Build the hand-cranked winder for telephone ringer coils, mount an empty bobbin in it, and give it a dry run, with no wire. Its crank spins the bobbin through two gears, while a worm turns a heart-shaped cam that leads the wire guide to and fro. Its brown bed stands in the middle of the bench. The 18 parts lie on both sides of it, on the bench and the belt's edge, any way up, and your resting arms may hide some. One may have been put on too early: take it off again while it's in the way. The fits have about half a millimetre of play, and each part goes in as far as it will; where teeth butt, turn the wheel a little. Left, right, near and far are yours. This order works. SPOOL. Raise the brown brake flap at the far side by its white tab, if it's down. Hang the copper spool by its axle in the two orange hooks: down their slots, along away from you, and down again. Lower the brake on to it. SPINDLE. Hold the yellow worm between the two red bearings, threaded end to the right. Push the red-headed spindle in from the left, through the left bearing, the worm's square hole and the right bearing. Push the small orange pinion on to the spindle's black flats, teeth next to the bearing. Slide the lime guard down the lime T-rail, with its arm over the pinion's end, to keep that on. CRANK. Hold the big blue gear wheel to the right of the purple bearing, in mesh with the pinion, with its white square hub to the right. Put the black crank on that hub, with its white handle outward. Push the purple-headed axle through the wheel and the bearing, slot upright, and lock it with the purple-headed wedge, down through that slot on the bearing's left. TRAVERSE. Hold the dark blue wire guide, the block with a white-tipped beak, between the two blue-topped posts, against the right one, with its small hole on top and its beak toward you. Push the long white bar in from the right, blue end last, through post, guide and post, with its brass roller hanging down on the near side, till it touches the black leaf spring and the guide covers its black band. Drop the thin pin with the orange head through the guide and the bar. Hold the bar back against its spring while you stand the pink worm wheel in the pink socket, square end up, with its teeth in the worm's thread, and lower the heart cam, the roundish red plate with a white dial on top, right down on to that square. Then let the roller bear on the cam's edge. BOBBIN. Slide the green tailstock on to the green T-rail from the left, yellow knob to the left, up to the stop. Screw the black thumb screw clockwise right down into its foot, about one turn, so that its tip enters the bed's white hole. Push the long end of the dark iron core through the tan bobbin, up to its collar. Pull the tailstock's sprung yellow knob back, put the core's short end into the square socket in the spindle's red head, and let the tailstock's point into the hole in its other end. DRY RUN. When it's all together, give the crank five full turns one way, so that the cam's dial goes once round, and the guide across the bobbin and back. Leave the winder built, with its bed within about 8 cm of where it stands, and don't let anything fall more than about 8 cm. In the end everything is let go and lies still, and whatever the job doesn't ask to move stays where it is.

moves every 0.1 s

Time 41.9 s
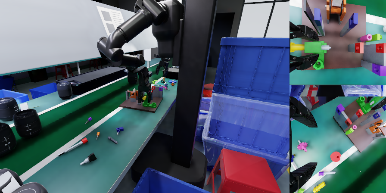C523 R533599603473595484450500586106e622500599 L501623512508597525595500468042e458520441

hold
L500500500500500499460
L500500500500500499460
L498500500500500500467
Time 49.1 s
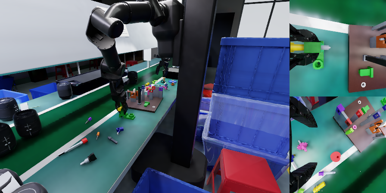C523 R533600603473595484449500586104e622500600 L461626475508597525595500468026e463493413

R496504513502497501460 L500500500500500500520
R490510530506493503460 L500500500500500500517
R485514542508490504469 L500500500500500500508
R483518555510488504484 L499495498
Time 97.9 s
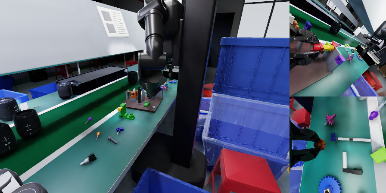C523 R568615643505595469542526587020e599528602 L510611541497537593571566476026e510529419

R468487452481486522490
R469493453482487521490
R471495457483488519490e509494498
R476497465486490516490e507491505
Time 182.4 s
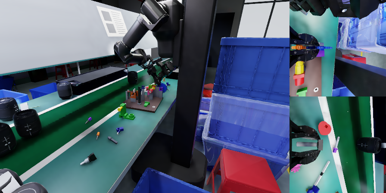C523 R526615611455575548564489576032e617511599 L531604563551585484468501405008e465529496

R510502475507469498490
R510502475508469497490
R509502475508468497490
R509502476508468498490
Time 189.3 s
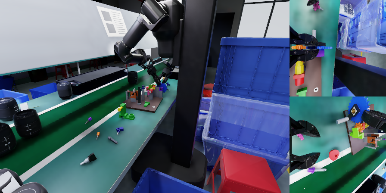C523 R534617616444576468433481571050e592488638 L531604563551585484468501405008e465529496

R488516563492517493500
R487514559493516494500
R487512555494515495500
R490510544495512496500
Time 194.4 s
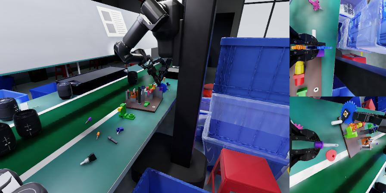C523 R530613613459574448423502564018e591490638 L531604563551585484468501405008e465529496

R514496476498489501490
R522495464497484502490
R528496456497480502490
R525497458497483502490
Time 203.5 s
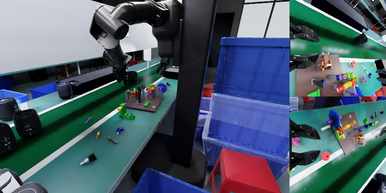C523 R531590605456582462435500576036e565456646 L453588523491566575591536479039e469493409

L475500470513471501500
L477501470514471501500
L477502469513471501500
L478502470513471501500
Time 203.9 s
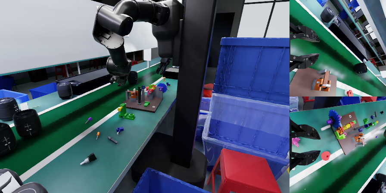C523 R531590605456582462435500576036e565456646 L441585511455548575588539527039e473492406

L478501472514471502500
L478501473514471502500
L477502473514472501500
L477501473514472501500e496527515
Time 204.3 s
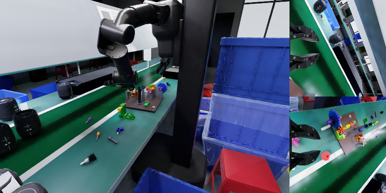C523 R531590605456582462435500576036e565456646 L430584499424531557565532569039e474501409

L476501472514471502500e495529518
L477502477514471501500
L477504478514471499500
L481508481513471496500
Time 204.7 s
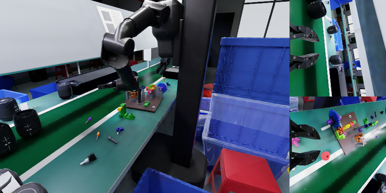C523 R531590605456582462435500576036e565456646 L420585488406522524528515595039e473513417

L482511482513471493500
L485515486514472490500
L487518487514472489500
L491521491513473486500
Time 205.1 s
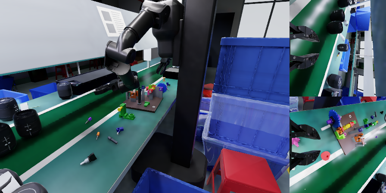C523 R531590605456582462435500576036e565456646 L414592480407536489486495599039e474522424

L493524493513475484500
L494524496514476483500
L494525497514476483500
L493524499514476483500
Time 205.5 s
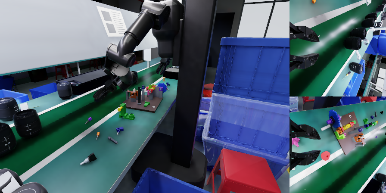C523 R531590605456582462435500576036e565456646 L413605477429562468449486585039e472526430

L493524498514476482500
L492523498514476483500
L491523498514476483500
L492522498513477484500
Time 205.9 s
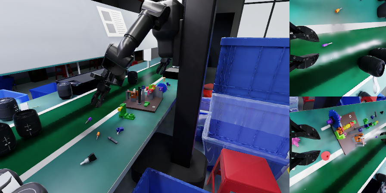C523 R531590605456582462435500576036e565456646 L412616475462585463420490559039e470528435

L491519498511479485500e486497512
L493516499509483488500e486495511
L492510500507486492500
L495507501505491494500
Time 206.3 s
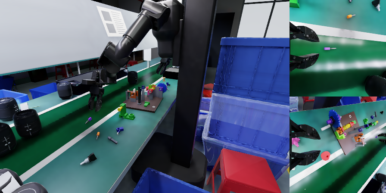C523 R531590605456582462435500576036e565456646 L411623473485593467407498537039e466527439

L496505501504495496500
L497502502502498498500
L499500502e496497501
L501499503
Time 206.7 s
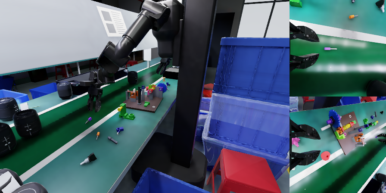C523 R531590605456582462435500576036e565456646 L410624473489594469406500534039e465527440

L499498502
L500499503
L500500503
L500500502
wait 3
L498501496
L496502491
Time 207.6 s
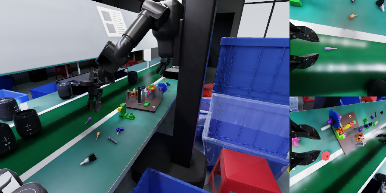C523 R531590605456582462435500576036e565456646 L410624473488595470406500535039e465526439

L492507480
L490513473500500500500
L493518476
L496520484e498500503
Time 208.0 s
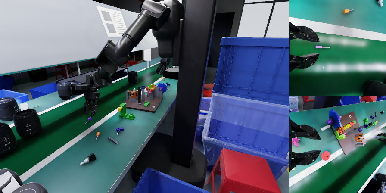C523 R531590605456582462435500576036e565456646 L406630466488595470406499535039e465526438

L500516492e497500505
L499510495
L498505498
L500502498
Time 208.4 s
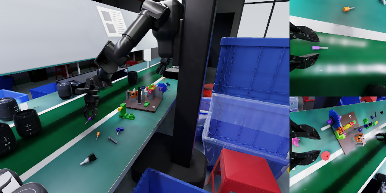C523 R531590605456582462435500576036e565456646 L406633464488595470406500535039e464526439

hold
hold
L500500499500500500460
L500500499500500500460
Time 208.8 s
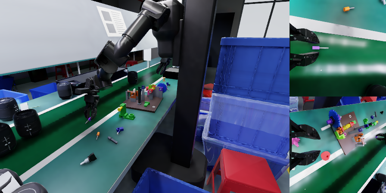C523 R531590605456582462435500576036e565456646 L406633464488595470406500535019e464526439

L500500499500500500471
L500500500500500500491
L500500500500500500491
L500500500500500500491
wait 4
L500493501
L501487501
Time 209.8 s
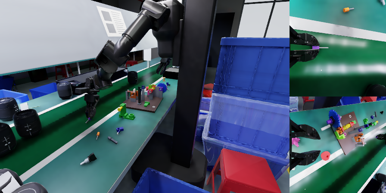C523 R531590605456582462435500576036e565456646 L407632464489595470406500535010e464525438

L501475503499502502491
L503465505498505503491
L508471509495513505491
L511479511493519508491
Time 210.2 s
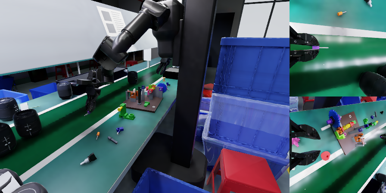C523 R531590605456582462435500576036e565456646 L407620466478592467412496547010e464521432

L518484513491524509491e496489492
L520483512489527510491e494489494
L520482513487529511491
L520482513488529512491
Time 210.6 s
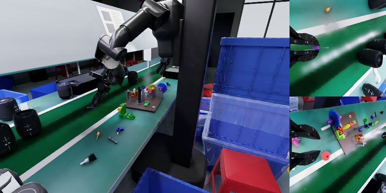C523 R531590605456582462435500576036e565456646 L414612472450580467438493578010e463518429

L521483512488529511491
L521483511488528511491
L520483512488528511491e498494495
L520483512487528511491e498493495
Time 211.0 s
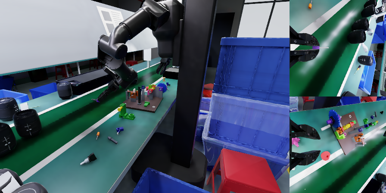C523 R531590605456582462435500576036e565456646 L421603478425564481476502597010e464516426

L519482512487528511491
L519482511488528511491
L519482511488528512491
L519482512488528512491
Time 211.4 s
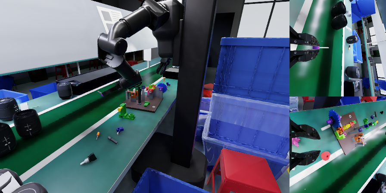C523 R531590605456582462435500576036e565456646 L428595484412547506516519597010e465511422

L521484513488529511491
L522484514489529511491
L524487515490529510491
L526488517490529509491
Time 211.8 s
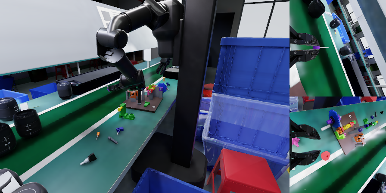C523 R531590605456582462435500576036e565456646 L438589491415537538551538577010e466505416

L529491517490529508491
L530492519491530507491
L533494521491530506491
L534496522491530506491
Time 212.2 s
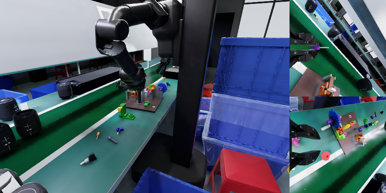C523 R531590605456582462435500576036e565456646 L452586501436537568574553541010e468497411

L536497523492531505491
L536498523492531504491
L537498524492530504491
L537498525493530504491
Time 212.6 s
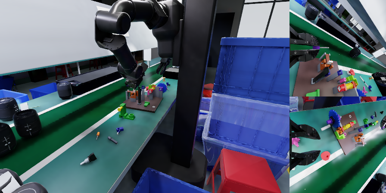C523 R531590605456582462435500576036e565456646 L469587511471544585580560496010e470491408

L537498525493531505491
L536498525493531506491
L534497526495530509491
L534497527496530512491e476505520
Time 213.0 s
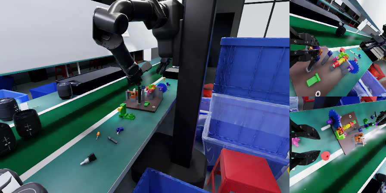C523 R531590605456582462435500576036e565456646 L486587521506552585562564456010e467491410

L533498525498528516491e472507525
L533499523500528518491
L531501520503525520491
L527501519506523523491
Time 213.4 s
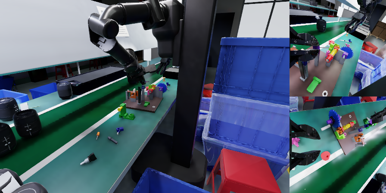C523 R531590605456582462435500576036e565456646 L497587530522556580519578440010e457495420

L527503514507520524491
L526503512508519524491
L526504511508518524491e486518531
L524505511509518525491e486519535
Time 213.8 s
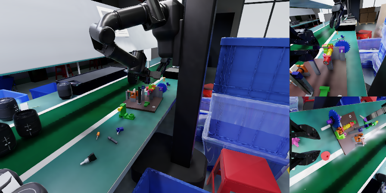C523 R531590605456582462435500576036e565456646 L507588536522555580472583451010e451502431

L525506509509519525491
L523507509509518525491
L523506510509518525491
L522506511509518525491
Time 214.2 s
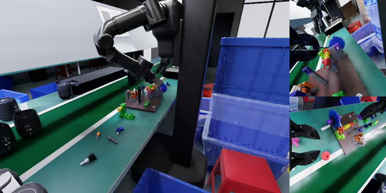C523 R531590605456582462435500576036e565456646 L515590541523553582432569475010e448509444

L522506511509518525491e494514539
L522507511509518525491e495511541
L522506511509519526491
L520506512509519527491
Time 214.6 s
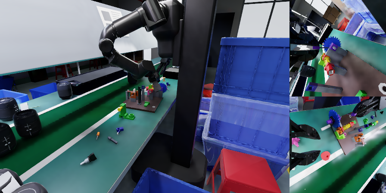C523 R531590605456582462435500576036e565456646 L524592546525551582408539503010e446514460

L518504512509517525491
L516503512509516523491
L514503510507513518491
L510502509506510515491
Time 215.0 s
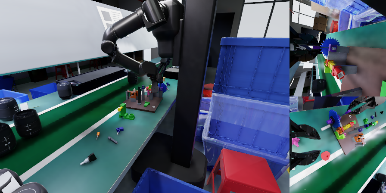C523 R531590605456582462435500576036e565456646 L531593550526550583404509526010e446515472

L506502506504507510491
L504501504502505506491
L501501502501502503491
hold
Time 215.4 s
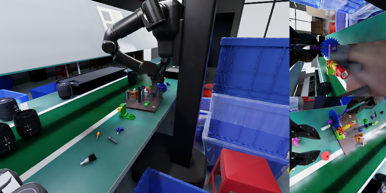C523 R531590605456582462435500576036e565456646 L533593551527550582405501531010e447515477

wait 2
L500499501
L500498502
L500498501
hold
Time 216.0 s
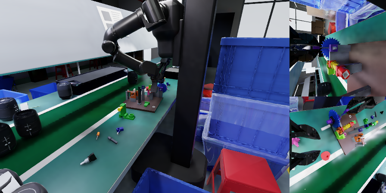C523 R531590605456582462435500576036e565456646 L533593552527549583405501531010e447515477

hold
hold
L499504500
L499508500
L500509499
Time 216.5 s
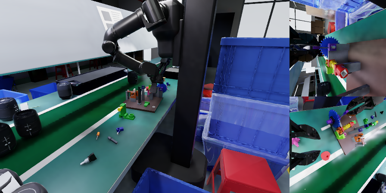C523 R531590605456582462435500576036e565456646 L532595552527550583405500531010e447515477

L502508499
L502505499
L502502499e502503494
L502500500e501502494
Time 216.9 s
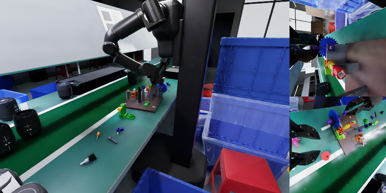C523 R531590605456582462435500576036e565456646 L532596552527550583405500531010e448517476

hold
L502500500
L502500499
hold
